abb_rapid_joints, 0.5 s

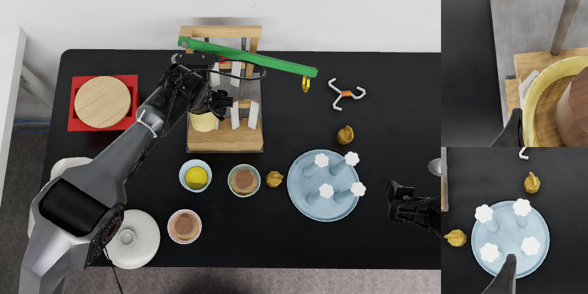R joints -9 51 -45 3 54 -3, 227 -323 329, 55 -7 -83, -13 -99 0, 83. L joints -31 135 -112 3 54 -28, 463 26 141, 26 -11 -96, -12 -99 8, 72. Camera 149 -6 859, 28 -1 -96, -2 -100 0
T_ROB_R: MoveAbsJ [-9.4,50.6,-44.5,2.9,54.0,-2.9], vmax, fine, tool0;
T_ROB_R: g_MoveTo 82.6;
T_ROB_L: MoveAbsJ [-31.5,135.4,-112.3,2.8,54.1,-27.8], vmax, fine, tool0;
T_ROB_L: g_MoveTo 71.7;

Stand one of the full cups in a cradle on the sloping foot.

T_ROB_L: MoveAbsJ [-32.3,135.6,-114.8,3.2,56.7,-28.5], vmax, fine, tool0;
T_ROB_L: g_MoveTo 59.8;
